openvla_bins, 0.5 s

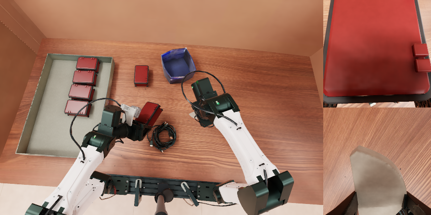R 169 26 763, 7 11 99, 42 90 -13, 45. L -79 80 779, 64 -7 76, 76 23 -61, 72. Camera 893, 1 -33 -94

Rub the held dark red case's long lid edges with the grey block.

170 131 145 117 131 135 0 110 127 125 136 99 108 86
